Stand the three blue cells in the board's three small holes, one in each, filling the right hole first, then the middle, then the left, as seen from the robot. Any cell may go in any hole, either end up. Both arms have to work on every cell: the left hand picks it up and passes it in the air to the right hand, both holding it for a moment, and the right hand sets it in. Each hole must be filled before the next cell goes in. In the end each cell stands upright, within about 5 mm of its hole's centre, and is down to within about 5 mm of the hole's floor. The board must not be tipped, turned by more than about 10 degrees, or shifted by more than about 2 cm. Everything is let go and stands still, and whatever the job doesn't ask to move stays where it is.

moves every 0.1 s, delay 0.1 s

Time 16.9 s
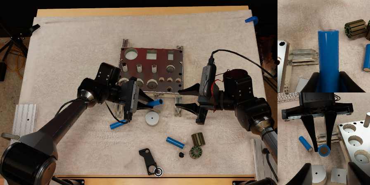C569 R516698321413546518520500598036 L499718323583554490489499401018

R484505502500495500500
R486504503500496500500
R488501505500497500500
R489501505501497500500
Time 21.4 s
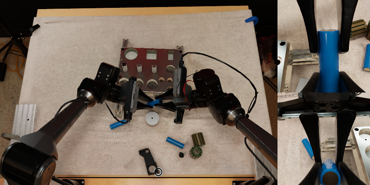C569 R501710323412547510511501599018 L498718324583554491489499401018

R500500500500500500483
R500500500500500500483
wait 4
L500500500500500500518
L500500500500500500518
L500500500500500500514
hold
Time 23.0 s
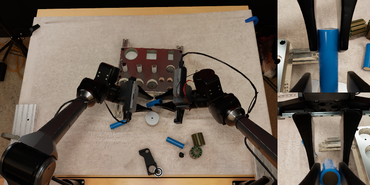C569 R501710323412547510511501599018 L496717323583555490490498401034

R514488506499501496490 L473488500500492517500
R519486513497503490490 L471491498501490521500
R523484520496504486490 L470495496500489522500
R523487524494505482490 L469499494499488522500
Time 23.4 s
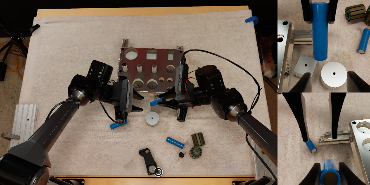C569 R505707326417555509514504599018 L488715322571570497498498400034

R523493525493505481490 L470502493499488523500
R522500526491506479490 L471505492499488523500
R522503526491506479490 L472507490499488523500
R521503527491506479490 L474509487499488522500
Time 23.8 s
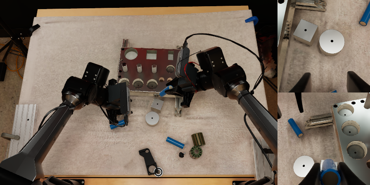C569 R511706335432573508521509597018 L479716320552585504510498401034

R521503527491506480490 L475512485498488523500
R520504527491506480490 L475515484498488523500
R520505527491506480490 L475515485499487523500
R518507526492505480490 L476516486499488522500
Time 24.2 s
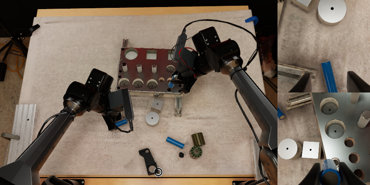C569 R516707344450587504529512595018 L471721316530595507522500402034

R516508522492505482490 L479514488499489520500
R513507517494504485490 L483511490500491516500
R508508511495503490490 L487510493500493513500
R503508506496503493490 L490509495500494511500
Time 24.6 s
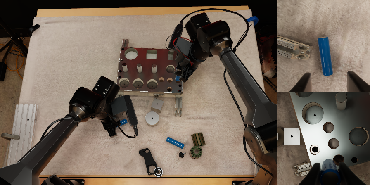C569 R520710351466594499535513593018 L467725313512599509530505405034

R500508504497502495490 L492508496499495510500
R499507503498502495490 L492509496499495509500
R498506502498501496490 L493508497499496508500
R497506502499501496490 L493508497500496508500
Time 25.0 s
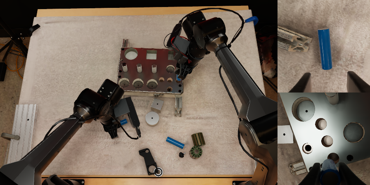C569 R520714353470595498538514591018 L465727313505599509533507406034

R497506502499501496490 L493508497500496508500
R498504501499501497490 L493506497499497507500
L494504498500498505500
L495502498500499504500
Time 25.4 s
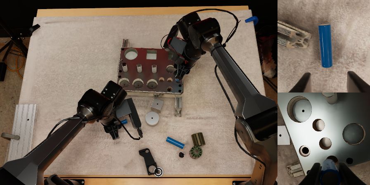C569 R519716353473596497539514591018 L464729312500600508535508407034

R500497500 L496501498500499504500
R501497500 L496501498500499503500
L496501498500499503500
L497501499
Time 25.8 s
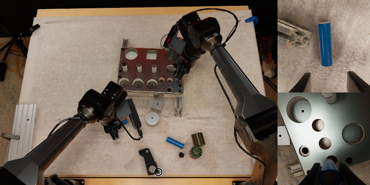C569 R519715353473596497539514591018 L464729312499600509535509407034

L498501499
hold
hold
hold
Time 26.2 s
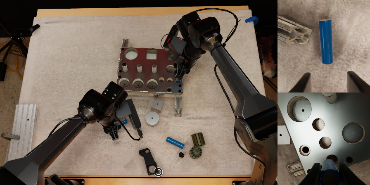C569 R519715353473596497539514591018 L463729312497600509535509407034

R500502500 L500503500
R501503500 L500505500
R502505499 L500507501
R502507499500500501490 L501508503501499500500
R502508499 L502506504
R502507500 L503507505
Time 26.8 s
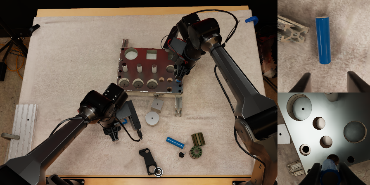C569 R519717352474596495539515591018 L463732311496600507536508407034

R501506501 L503507505
R501504501 L502507504
R501504501 L502507504501499499500
R501505501 L502507504
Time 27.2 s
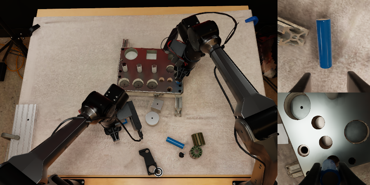C569 R519719352474596495539515591018 L463734311496600507536508407034

R501504501 L502506504
R501504502 L502507504
R501506502 L502508504
R501506501 L502507504
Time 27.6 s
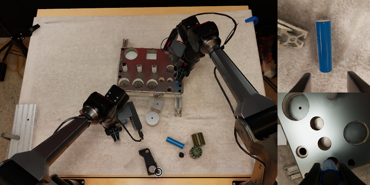C569 R519720353473596496539514591018 L463737312495600507536508407034

R500506502 L501507505501499498500
R500507502 L501507505
R500507502 L502506504
R500507504 L502507504
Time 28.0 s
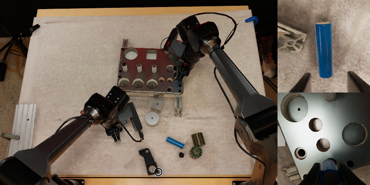C569 R519720353473596497539514591018 L463739312495600507537508407034

R499507505 L502507504
R499507505 L501507504
R499508503502499502490 L501507504
R500505501504499503490 L501508504
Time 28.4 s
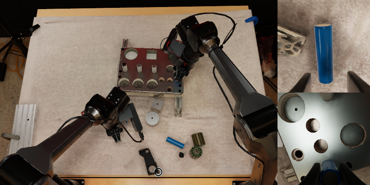C569 R519722354474597496540514591018 L463741312495600507537508407034

R500504501505499503490 L502507504
R500505499507499504490 L502507504
R501506498509499505490 L502507504
R501505498508499505490 L501506504
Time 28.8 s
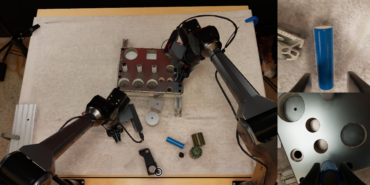C569 R519722353471596503539509592018 L463744312495600507537508407034

R501505497508500505490 L501507504
R501504497508500505490 L501508504
R501503497507500505490 L501507504
R501502497506500504490 L502504504
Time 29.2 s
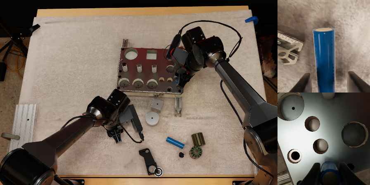C569 R520724352468594510539503592018 L463746312495600507537508408035

R501503497506500504490 L502501504
R501503498504500503490 L502500504
R501502499502499502490 L502500503
R500502499 L502499504
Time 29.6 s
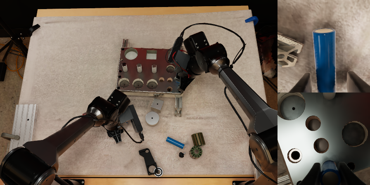C569 R520724352466593515539499592018 L463747313496600507537509408035

R501502499 L501499503
R501502499
R500502499
R500502499
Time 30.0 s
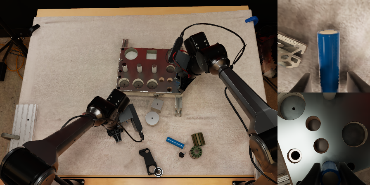C569 R520724352465593515538499592018 L463747313496600508538509408035

R500502499
R500502499
hold
R500502499
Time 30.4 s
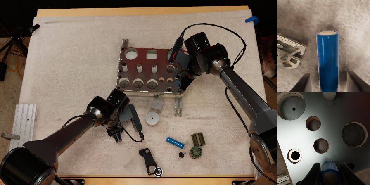C569 R520724352465592515538499592018 L463747313497600508538508408035

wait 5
R500501499500500500519 L501500500500499500465
R500501499499500500519 L501500500501499500465
R500501500499500500514 L500500500501499500480
R499497502 L500500500500500501482
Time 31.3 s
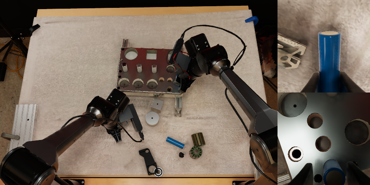C569 R520726351465593514538500592035 L463747313497600508538509408018

R499495502 L500500500500500501482
R499494503 L500500500500500501483
R499495502
R500483502 L500487499500500499490
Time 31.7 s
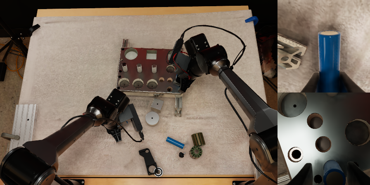C569 R520726351465593514538500593035 L463747313497600508538509408018

R501473500 L502475498
R500464498502498507500 L506465499501505491490
R500458496504495514500 L510460501502509484490
R496461487506493518500 L516461502501513480490
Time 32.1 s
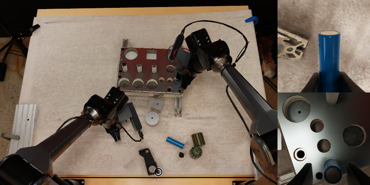C569 R519717351459590514536502593035 L465739313504600509536507407018

R494467478506492520500 L519462504501514479490
R491477469506492520500 L525466506501514478490
R489481467506491520500 L529469508502515477490
R488483466506492521500 L533475510502515477490
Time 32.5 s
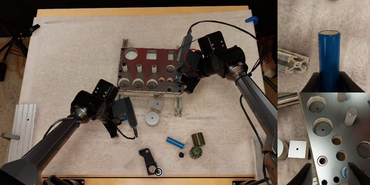C569 R517708342439578514527504596035 L471729314528596506523500403018

R488483466507492521500 L536479513502515477490
R487485466507492521500 L538483516503514477490
R486486467506492521500 L539488517503514477490
R481492468505493520500 L539489517503514476490
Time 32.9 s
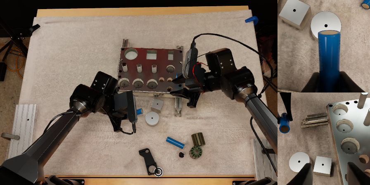C569 R513704330422561512517502598035 L483724318551586502509497400018

R476498469505493519500 L539488517503514476490
R482500479504495512500 L539484515503514476490
R490498489503497507500 L536482513503513477490
R496496496502499503500 L526485509503510483490
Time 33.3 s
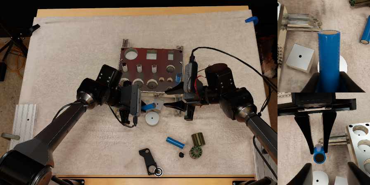C569 R508704323413548509511501599035 L495721323570571494495497400018

R493502498 L515489505502506490490
R490509499 L507493503502504495490
R488512500 L504495502501502497490
R490513501 L503496502501502497490
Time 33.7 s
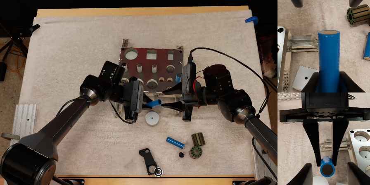C569 R505704323411546509510500599035 L497719324575566492491498400018

R493514501 L503496501501502497490
R494513501 L503496501501502498490
R494513501 L503497502
R494513501 L501498502
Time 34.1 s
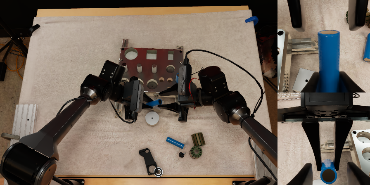C569 R503707323411545509510500599035 L498719324575565492490499401018

R494513502
R495512502
R497510501
R498508500
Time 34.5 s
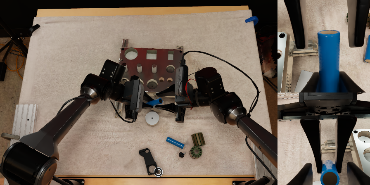C569 R501709324411546509510500599035 L498718324576565492489500401018

R499506500
R500506500
R500506500
R500506501
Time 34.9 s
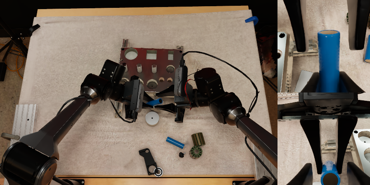C569 R501709324412546509510500599035 L498718324576565492489499401018

R500505500
R500503500
hold
hold
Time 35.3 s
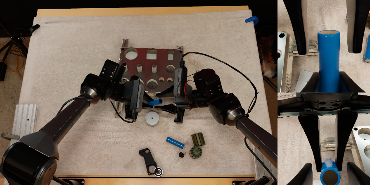C569 R501710324412547510511501599035 L498718324576565491489499401018

hold
R500500500500500500464
R500500500500500500464
R500500500500500500480
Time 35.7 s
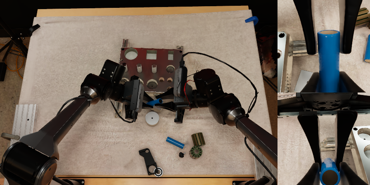C569 R501710324412547510511501599018 L498718324576565491489499401018

R500500500500500500483
R500500500500500500483
R500500500500500500483
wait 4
L500500500500500500518
L500500500500500500518
L500500500500500500514
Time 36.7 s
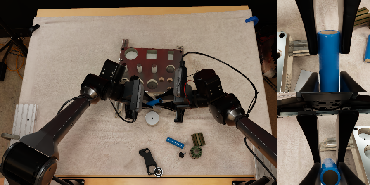C569 R501711324412547510512501599018 L498718324576565492489499401033

hold
hold
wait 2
L492494499500500501500
L484487498501501502500
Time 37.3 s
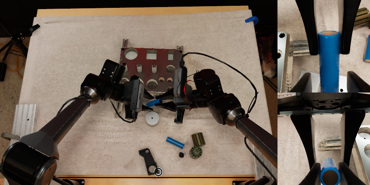C569 R501711324412547510512501599018 L498718324575565491489499401034

R506494503499501498490 L483484490503503509500
R512488505498501496490 L485482483505505515500
R516486513496503490490 L494490477506506519500
R518484520495504485490 L501498473507506521500
